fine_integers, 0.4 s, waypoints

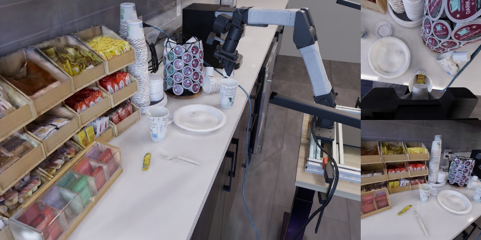R 418 -63 167, 30 6 -95, 18 -98 0, 40. Camera 119 1219 681, 33 -80 -50, -92 -38 0
41825,-6320,16733,-30594,-2703,-4842,3980

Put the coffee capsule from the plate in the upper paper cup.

41868,-6387,13668,-30598,-2696,-4828,3558
